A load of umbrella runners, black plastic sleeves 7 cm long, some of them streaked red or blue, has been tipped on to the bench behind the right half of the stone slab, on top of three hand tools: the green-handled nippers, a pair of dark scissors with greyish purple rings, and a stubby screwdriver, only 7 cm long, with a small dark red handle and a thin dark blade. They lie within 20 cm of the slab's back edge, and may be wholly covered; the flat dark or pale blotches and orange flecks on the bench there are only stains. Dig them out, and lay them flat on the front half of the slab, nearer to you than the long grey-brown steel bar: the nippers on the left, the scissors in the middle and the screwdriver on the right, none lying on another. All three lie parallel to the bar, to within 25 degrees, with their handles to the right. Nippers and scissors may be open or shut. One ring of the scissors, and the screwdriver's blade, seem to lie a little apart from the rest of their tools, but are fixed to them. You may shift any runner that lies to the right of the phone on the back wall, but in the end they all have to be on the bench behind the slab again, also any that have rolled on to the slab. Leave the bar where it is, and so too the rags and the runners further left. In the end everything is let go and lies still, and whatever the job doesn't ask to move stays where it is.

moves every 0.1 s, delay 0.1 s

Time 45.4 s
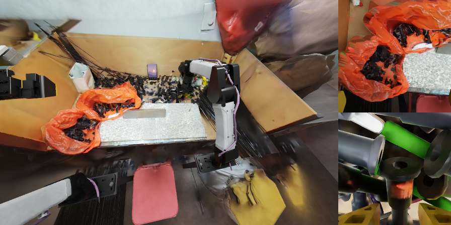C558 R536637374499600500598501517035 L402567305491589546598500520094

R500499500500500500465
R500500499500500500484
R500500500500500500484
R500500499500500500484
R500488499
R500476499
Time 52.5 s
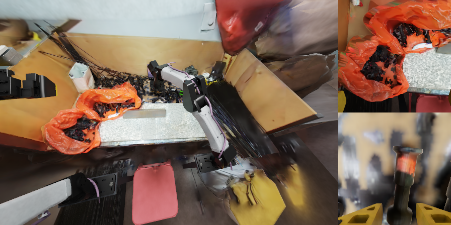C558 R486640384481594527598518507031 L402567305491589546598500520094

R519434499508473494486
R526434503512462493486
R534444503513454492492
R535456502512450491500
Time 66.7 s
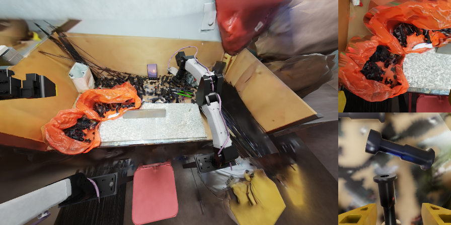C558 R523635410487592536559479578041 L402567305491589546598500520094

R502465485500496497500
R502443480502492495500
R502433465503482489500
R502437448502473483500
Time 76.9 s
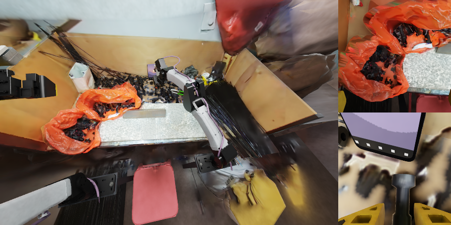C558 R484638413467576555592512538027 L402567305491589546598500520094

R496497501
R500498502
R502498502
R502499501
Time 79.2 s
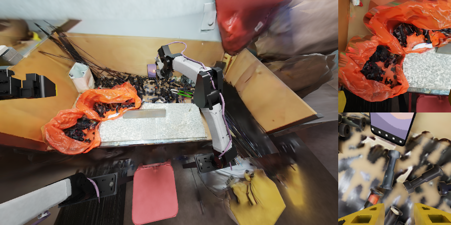C558 R497617400476584549583491555027 L402567305491589546598500520094

R568502464485463457500
R562493466485462462500
R556489468485463466500
R545491472486470473500
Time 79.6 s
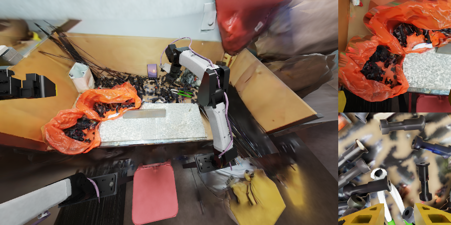C558 R515618392496594532553474581027 L402567305491589546598500520094

R536492476487476479500
R523494483491484487500
R513497488493490493500
R508500491495494496500
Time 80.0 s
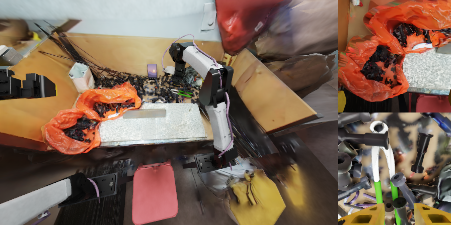C558 R522616388506597525534475591027 L402567305491589546598500520094

R506499494496497498500
R505499495497498498500
R505499496497499499500
R504499497
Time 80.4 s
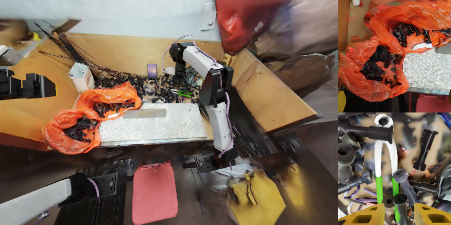C558 R522616387506597523531476592027 L402567305491589546598500520094

R502500498
R501502499
R499503499
R498503500
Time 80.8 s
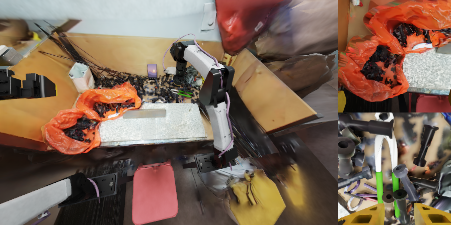C558 R523615386507597523531476592027 L402567305491589546598500520094

R498503500
R498504500
R499505500
R499505500
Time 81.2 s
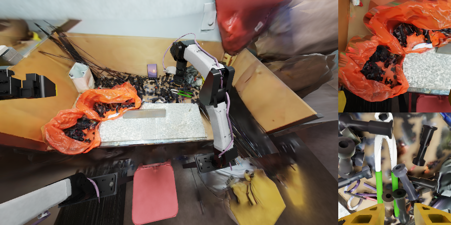C558 R523615386507597523531476592027 L402567305491589546598500520094

R500505499
R503513493497502497494
R507521487495503494494
R511533481494505491500
R513533482495506490500
R511522488499506492500
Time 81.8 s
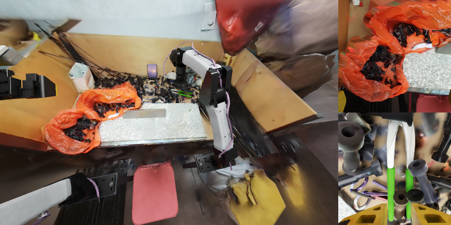C558 R528627380515598511532485594022 L402567305491589546598500520094

R506513499504504496500
R503511505505503498500
R501507506506502499500
R501505508506502500500
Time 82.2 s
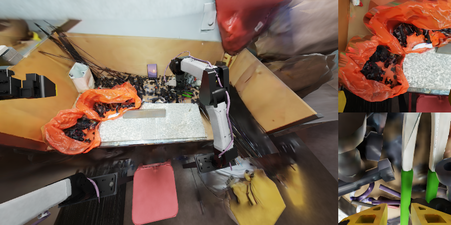C558 R530634379519598510533484593022 L402567305491589546598500520094

R502507507505501500500
R502506506504501500500
R501503505504501500500
R502503504503501499500
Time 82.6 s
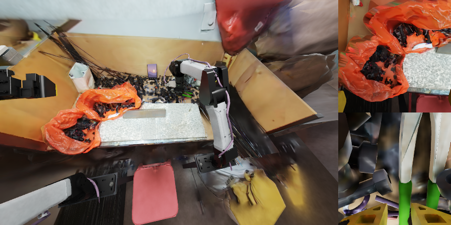C558 R529637380518598512534482593022 L402567305491589546598500520094

R503504503
R504506503
R505509502
R505510501
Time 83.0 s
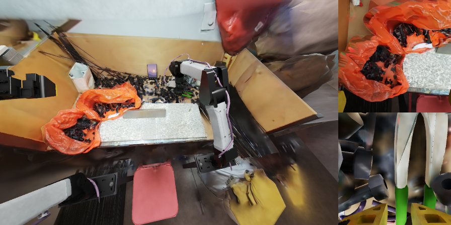C558 R529638381518597514534481592022 L402567305491589546598500520094

R506509501
R505507501
R505506500
R505507499
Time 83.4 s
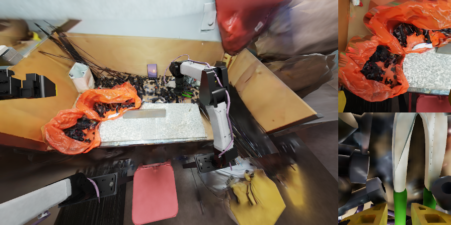C558 R529639381518597514534480592022 L402567305491589546598500520094

R505507499
R505507499
R504506498
R503504499
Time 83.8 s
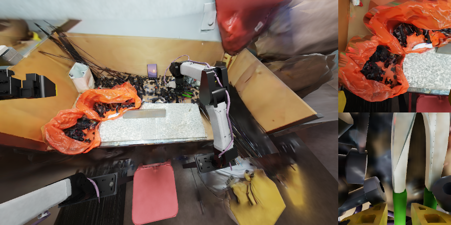C558 R530640381519597514534480592022 L402567305491589546598500520094

hold
hold
hold
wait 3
R500499500500500501478
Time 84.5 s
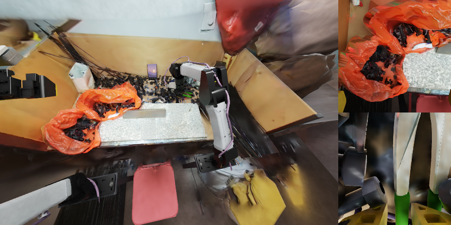C558 R530641381520597514534480592022 L402567305491589546598500520094

R500499500500500501478
R499499499500500501490
R499499499500500501490
R499499499500500501490
R499493499501500507490
R499487499502500514490
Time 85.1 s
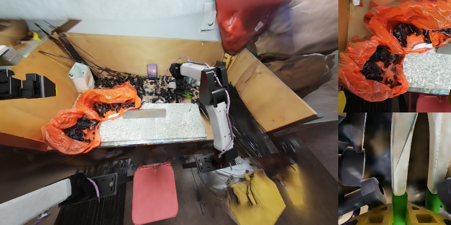C558 R531641381520597514534480592011 L402567305491589546598500520094

R499481500503500520490
R498476501503500525490
R494471505504499527490
R490467506505498529490
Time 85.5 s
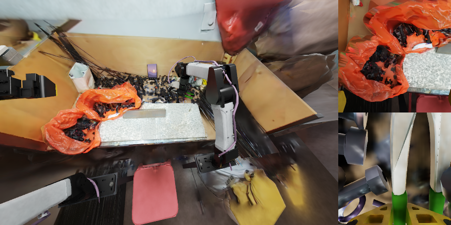C558 R534639379503599512540488591011 L402567305491589546598500520094

R486462507506496529490
R483458509508496530490
R479451511510495530490
R475445513511495529490
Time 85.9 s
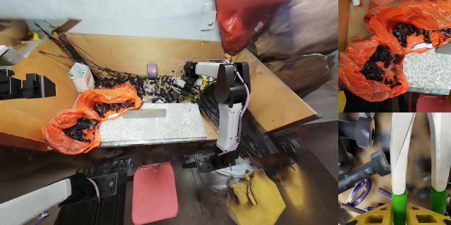C558 R535636377480598510544500590011 L402567305491589546598500520094

R470441515512495524490
R466440516512496520490
R465440516512496515490
R466438517512497512490
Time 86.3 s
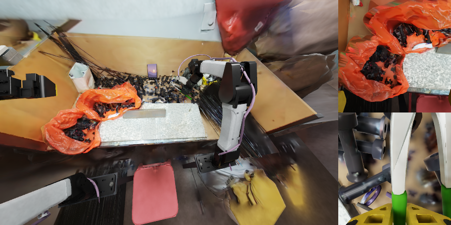C558 R532630379466593511543505590011 L402567305491589546598500520094

R465439515511497511490
R464441511510497510490
R471451508508498509490
R478460506507498508490
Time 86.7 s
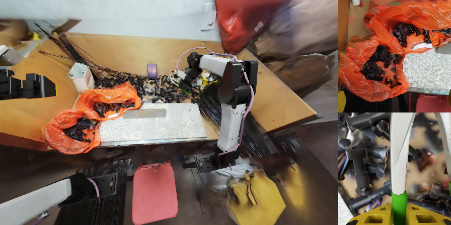C558 R526622382463592515542502591011 L402567305491589546598500520094

R484466505506498507490
R486467506507498507490
R485467508508498507490
R485467509509498507490
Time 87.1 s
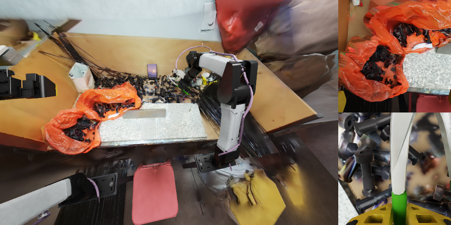C558 R525621381462592513543504590011 L402567305491589546598500520094

R486469509508498506490
R489473507507499505490
R492480505506499504490
R496489502503500502490
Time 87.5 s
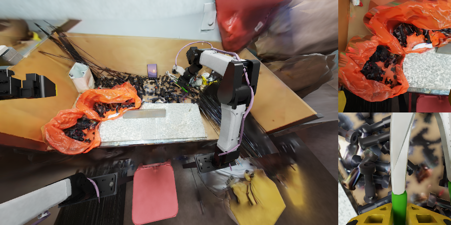C558 R522614383457589518541501591011 L402567305491589546598500520094

R499498502
R501505501
R501507501
R501506501
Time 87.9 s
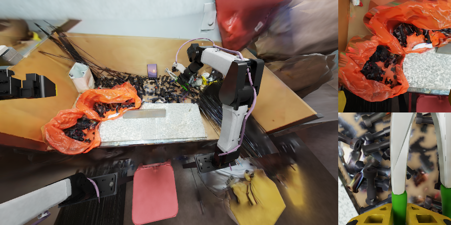C558 R522611383456588520541500591011 L402567305491589546598500520094

R501506501
R501506500
R501506500
R501506500
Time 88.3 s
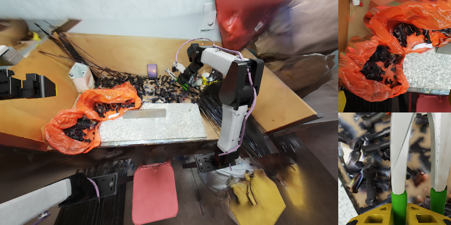C558 R521611383456588520541500591011 L402567305491589546598500520094

R501506500
R501506500
R497506494499499498490
R493506489499499496490
R483507475500497493490
R475505462500496491490
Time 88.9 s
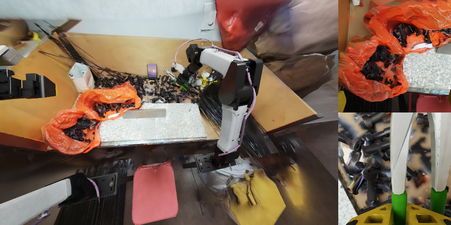C558 R519614381459589519540499592011 L402567305491589546598500520094

R466498448502495488490
R460486443506495487490
R459481442508495487490
R460483443508496486490
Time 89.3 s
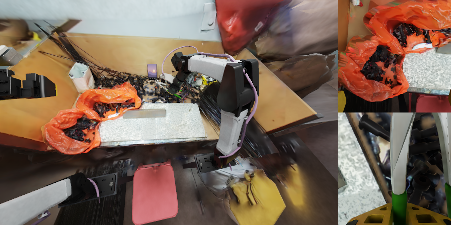C558 R503617361469594513529496596011 L402567305491589546598500520094

R464489444506497485490
R468495443505499483490
R472498440503499481490
R473497440503499480490
